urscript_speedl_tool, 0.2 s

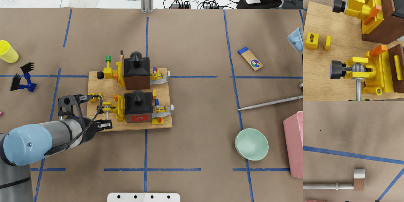R 680 709 387, 14 75 -64, 98 -2 20, 41. L -152 662 162, 31 88 36, 94 -35 5, 22. Camera 796, 1 94 35, 100 -1 0

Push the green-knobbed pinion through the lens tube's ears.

speedl(in_tool([0.000, 0.000, 0.000, 0.00, 0.00, 0.00]), a=5) # right
rq_move(132) # right
speedl(in_tool([0.000, 0.001, 0.000, 0.64, 0.01, 0.27]), a=5) # left
rq_move(255) # left
